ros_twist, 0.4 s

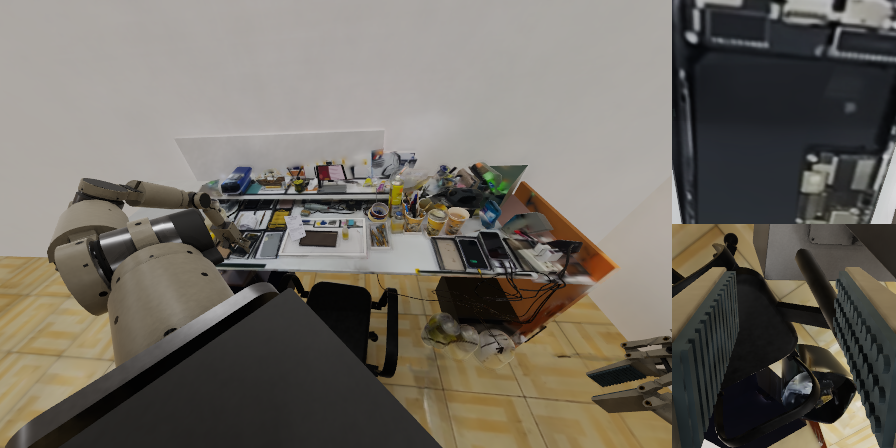R 404 -154 321, -23 24 -94, -97 -13 21, 30. L 212 835 11, 11 8 -99, -63 78 0, 65. Base. Head 46 43. Camera 103 39 712, 49 57 -66, 72 -70 -7

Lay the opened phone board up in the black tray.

right_twist: {linear: {x: 0.000, y: 0.000, z: 0.000}, angular: {x: 0.00, y: 0.00, z: 0.00}}
right_gripper: {position: 0.030}
left_twist: {linear: {x: 0.001, y: 0.001, z: 0.009}, angular: {x: 0.00, y: -0.01, z: 0.00}}
left_gripper: {position: 0.052}
cmd_vel: {linear: {x: 0.000, y: 0.000}, angular: {z: 0.000}}
head: {pan: 0.00, tilt: 0.00}
